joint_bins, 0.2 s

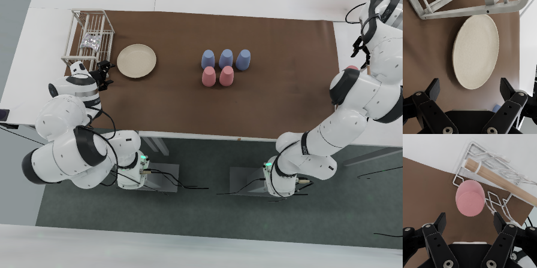R joints -34 14 3 -93 -5 95 43, 489 -718 198, -23 3 -97, -92 -32 21, 77. L joints 9 -35 10 -167 -71 147 19, 407 500 125, 67 -35 -65, 58 -29 76, 87. Camera -222 12 1168, 30 1 -95, 5 -100 0

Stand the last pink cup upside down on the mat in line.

128 128 128 128 128 128 128 226 128 128 128 128 128 128 128 255
